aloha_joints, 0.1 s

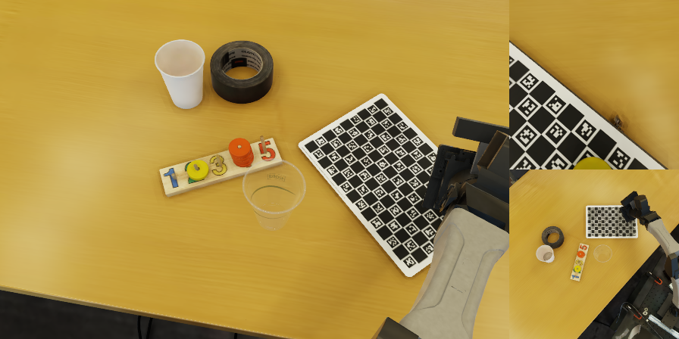R joints -31 136 118 -28 -10 -14, 525 -291 33, 68 -21 -70, -24 -97 5, 53. Camera 142 6 755, 50 4 -86, 6 -100 -1
[-0.538, 2.373, 2.055, -0.480, -0.173, -0.239, 0.72]

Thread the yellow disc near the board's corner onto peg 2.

[-0.535, 2.375, 2.043, -0.468, -0.162, -0.234, 0.72]
